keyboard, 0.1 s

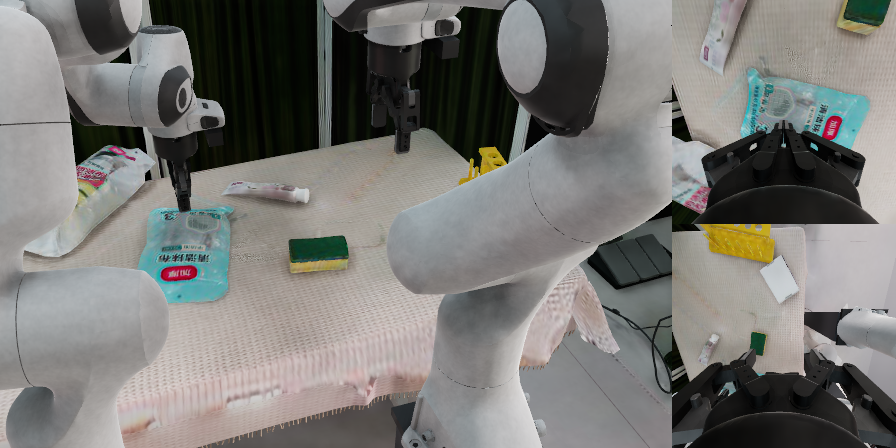R 86 532 992, 0 100 -2, 33 -2 -95, 85. L -276 753 1142, 0 100 0, 30 0 -95, 1. Camera 836, 0 57 82, 100 -1 0

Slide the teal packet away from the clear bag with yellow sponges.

L> f3 w1 x1
